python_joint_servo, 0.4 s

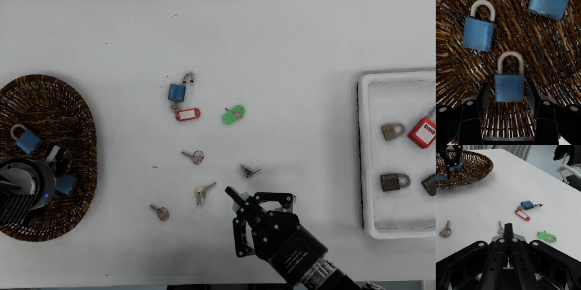R joints 17 -19 12 85 23 10 23, 302 -7 111, 65 68 -34, 75 -63 18, 0. L joints -91 13 80 -77 128 8 -16, 318 308 38, 3 8 -100, 91 -41 0, 48. Camera 311 5 703, 12 2 -99, 1 -100 -2
right.servo_j([0.301, -0.332, 0.204, 1.487, 0.395, 0.169, 0.394])
right.gripper.move(0.000)
left.servo_j([-1.592, 0.236, 1.393, -1.346, 2.227, 0.139, -0.274])
left.gripper.move(0.048)

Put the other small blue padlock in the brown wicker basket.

left.servo_j([-1.845, 0.331, 1.320, -1.583, 1.907, -0.043, -0.290])
